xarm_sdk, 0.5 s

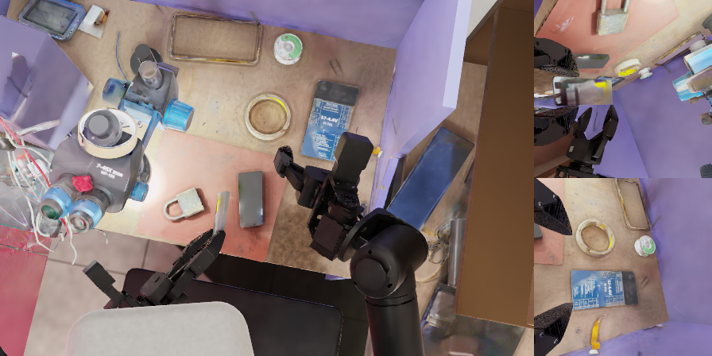R 451 -115 93, 59 20 -78, -1 -97 -25, 92. L 269 27 98, 86 -48 -16, -7 -41 91, 40. Camera 197 -81 1254, 16 3 -99, 19 -98 0
right.set_servo_cartesian([450.6, -115.4, 93.2, -161.9, -34.8, -11.3])
right.set_gripper_position(845)
left.set_servo_cartesian([269.0, 26.8, 97.6, 99.8, -22.8, 57.0])
left.set_gripper_position(371)

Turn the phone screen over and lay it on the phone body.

right.set_servo_cartesian([505.6, -136.6, 64.8, -180.6, -35.0, -3.2])
right.set_gripper_position(850)
left.set_servo_cartesian([269.5, 23.0, 69.1, 124.3, -41.0, 48.6])
left.set_gripper_position(0)
